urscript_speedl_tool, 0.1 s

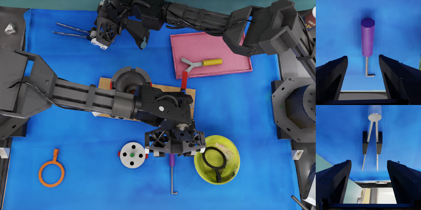R -178 618 375, -61 78 13, -20 0 -98, 42. L 59 613 -8, -1 94 -35, 100 2 2, 34. Camera 668, 3 98 21, 100 -3 0

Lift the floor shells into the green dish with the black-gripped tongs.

speedl(in_tool([-0.008, 0.015, 0.084, 0.05, -0.01, 0.05]), a=5) # right
rq_move(89) # right
speedl(in_tool([-0.006, 0.019, 0.057, 0.06, 0.00, 0.06]), a=5) # left
rq_move(145) # left
